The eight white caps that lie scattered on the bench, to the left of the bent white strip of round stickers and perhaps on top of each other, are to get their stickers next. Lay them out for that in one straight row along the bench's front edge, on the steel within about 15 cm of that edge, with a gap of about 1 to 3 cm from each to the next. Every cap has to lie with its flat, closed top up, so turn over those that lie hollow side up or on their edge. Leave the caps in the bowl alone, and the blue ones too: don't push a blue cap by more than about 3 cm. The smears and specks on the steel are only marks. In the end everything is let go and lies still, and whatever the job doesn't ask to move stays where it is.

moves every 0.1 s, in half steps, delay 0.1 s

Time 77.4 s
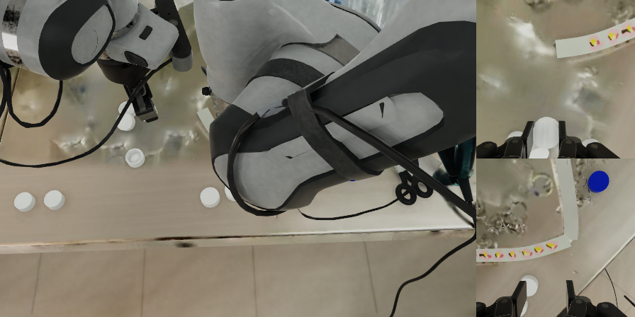C562 R494657325500600500565500424045e571518272 L445665359499600501533501406029e416518280

L443476406
L446482411
L447482417501496496490
L442484413502496494490
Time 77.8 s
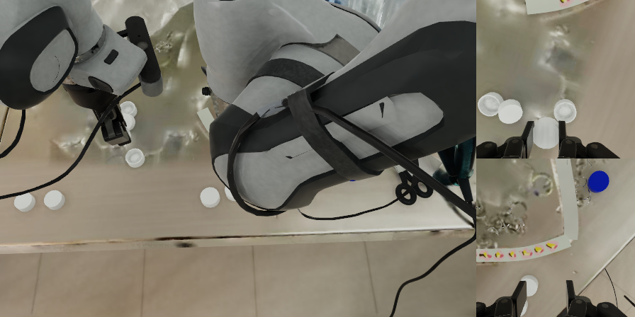C562 R494657325500600500565500424045e571518272 L436663347498600498533499405029e413514269

L453482428504496495490
L450482426506496495490
L448480422506496495490
L444482414505496496490
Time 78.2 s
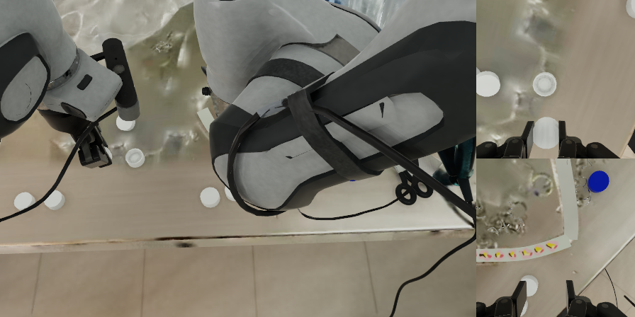C562 R494657325500600500565500424045e571518272 L429664338498600498533498405029e410512262

L453482428505496496490
L460498443506496495490
L468514459506498495490
L470526466505498494490
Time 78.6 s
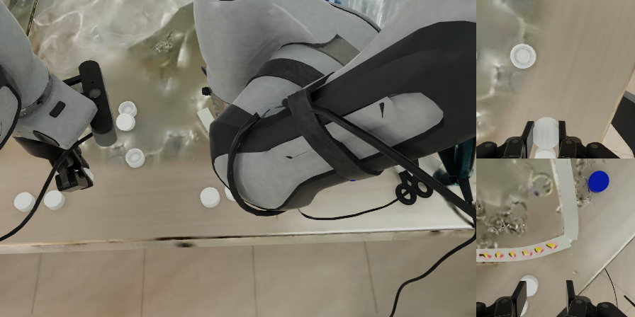C562 R494657325500600500565500424045e571518272 L423664329499600498533498406029e407511255

L476524472504498495490
L483526483
L490528490
L492522494
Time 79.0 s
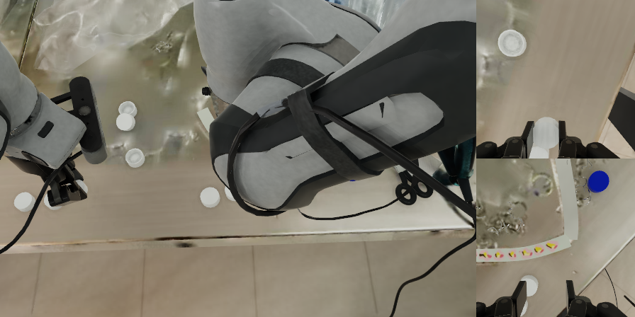C562 R494657325500600500565500424045e571518272 L420667326500600500532500405029e407511255

L494524495
L494524495
L492522497
L497522498500494500490
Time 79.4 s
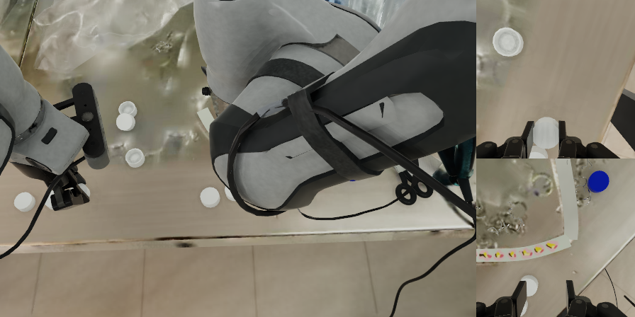C562 R494657325500600500565500424045e571518272 L420670326500600500532500405029e408511259

L498522499
L501522498500494500490
L500516500500494500490
L500512500500494500490
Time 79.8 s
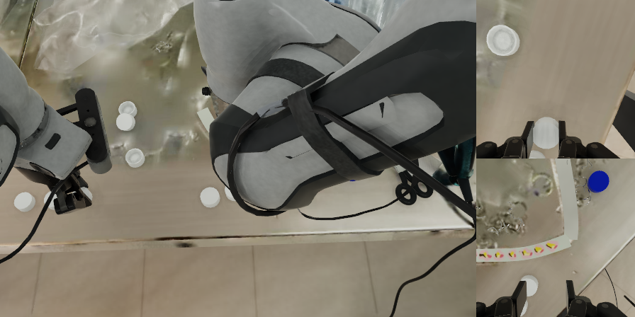C562 R494657325500600500565500424045e571518272 L420673325500600499532499405029e408512262

L500506503502494501490
L500504503502494501490
L499502502502494501490
L497502500502494501490
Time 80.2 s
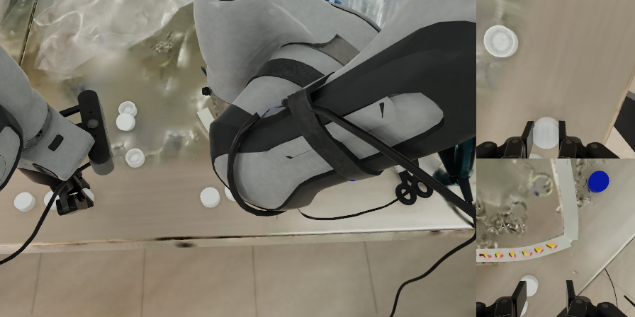C562 R494657325500600500566500424045e571518272 L421673325500600499531499405029e409512264

L497502500502494501490
L497502500502494501490
L497502500502494501490
L497502500502492501490
L497502500502492501490
L497502500
L498502499
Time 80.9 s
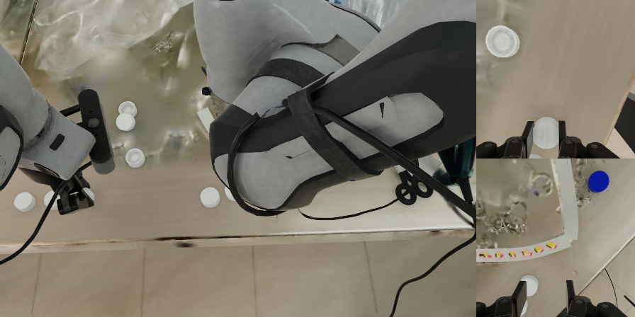C562 R494657325500600500566500424045e571518272 L421673326500600500533500406029e409512263

L498502499
L497502498
L497504498
L497504498
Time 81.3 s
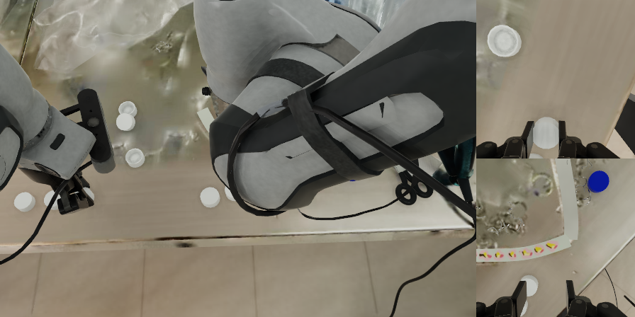C562 R494657325500600500566500424045e571518272 L421673326500600500534500406029e409512264

L498504499
L500502497
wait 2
L498502499500498500529
L498500499500498500529
L498482499500498500529
L500464497500500500521
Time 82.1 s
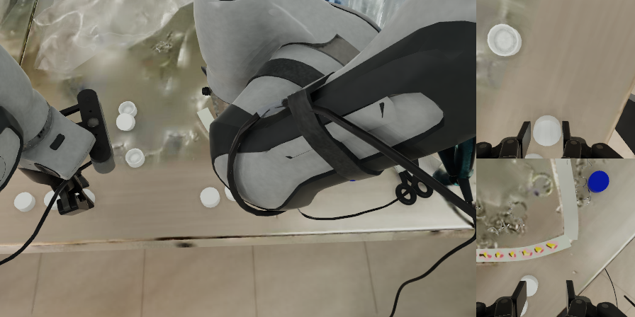C562 R494657325500600500566500424045e571518272 L421673326500600500534500406042e409512263

L505438504500490500509
L511414508500480500500
L534416525501470498500
L555430540502464497500
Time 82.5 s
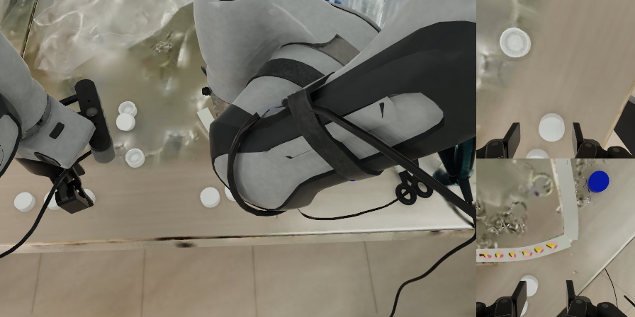C562 R494657325500600500566500424045e571518272 L421669328499600499538500408058e409512260

L564450542502464497500
L572480543498466496500
L576500546495466496500
L576516546492466497500
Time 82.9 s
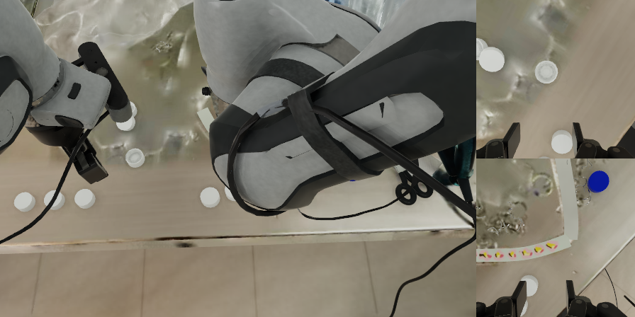C562 R494657325500600500566500424045e571518272 L429662336499600503553503415058e409511257

L569534538492470497500
L560544529491476498500
L549546521493482500500
L537536517496488499500
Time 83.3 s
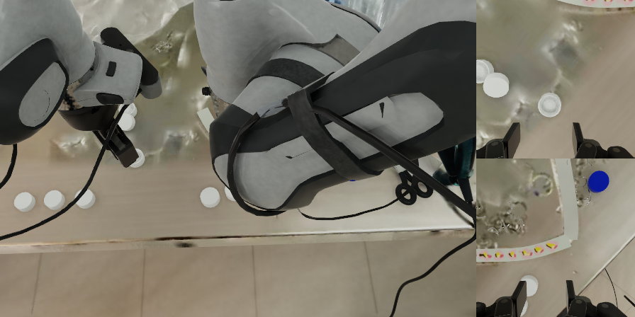C562 R494657325500600500565500424045e571518272 L437665341499600501565502424058e412513266

L523530512
L514526508500500500500
L508522503
L507520500
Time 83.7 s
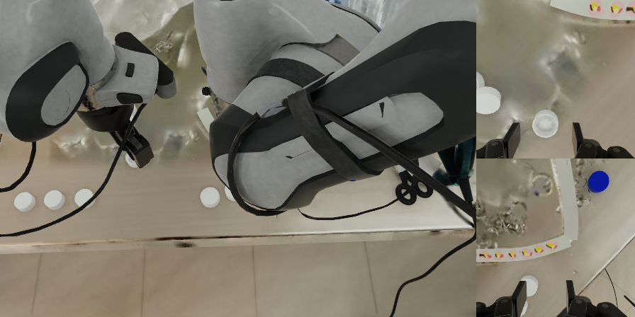C562 R494657325500600500565500424045e571518272 L440670343499600500567501426058e414515273

L504516501
L502516501
L496514502498498499500
L493516502
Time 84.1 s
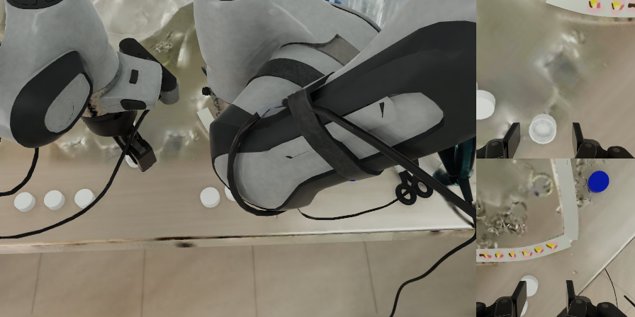C562 R494657325500600500565500424045e571518272 L440673343499600500566501425058e415516276

L493512502
L495508504
L496504505
L498500506
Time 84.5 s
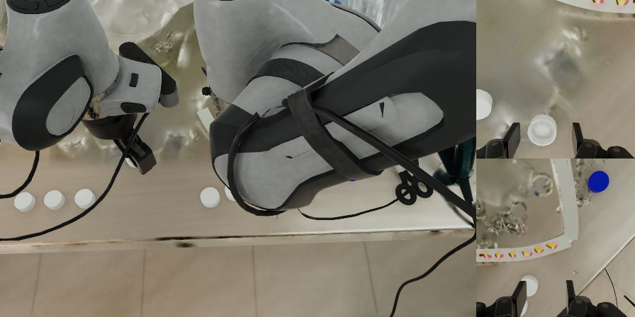C562 R494657325500600500565500424045e571518272 L440674343499600499567500426058e415517278

L496500505
L496500505
L498500503
L498500503
L498500503
L498500503
L498500503
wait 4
